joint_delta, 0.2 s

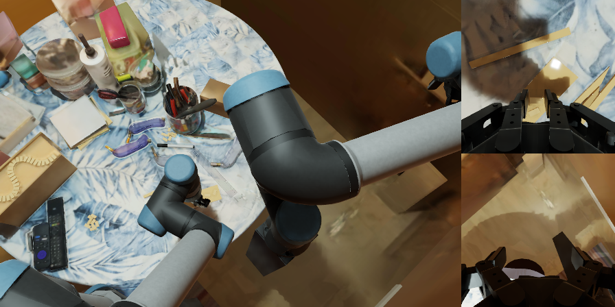R joints -290 -100 100 -90 -90 18, -15 -667 338, 0 0 -100, -79 61 0, 85. L joints -248 -86 137 -140 -90 183, 264 -65 39, -1 1 -100, 94 33 0, 23. Camera -21 18 1106, 29 -24 -93, -64 -77 0

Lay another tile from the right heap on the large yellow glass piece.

L501473487538500501499
